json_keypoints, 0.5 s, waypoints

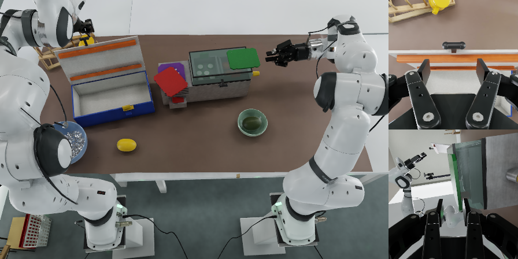R 591 -318 213, -8 99 -10, -12 -11 -99, 31. L 590 456 349, 39 9 -92, 22 -98 0, 66. Camera -230 27 1163, 44 -1 -90, -2 -100 0
{"right": {"points": [600.5, -437.0, 225.4, 593.9, -315.2, 238.7, 587.6, -320.8, 188.1]}, "left": {"points": [542.9, 445.4, 458.6, 599.5, 414.0, 348.7, 580.5, 498.1, 348.8]}}

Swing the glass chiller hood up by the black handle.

{"right": {"points": [621.6, -437.5, 202.4, 608.3, -318.1, 227.5, 608.1, -318.4, 175.9]}, "left": {"points": [542.8, 445.4, 458.3, 599.3, 413.8, 348.4, 580.3, 498.2, 348.5]}}
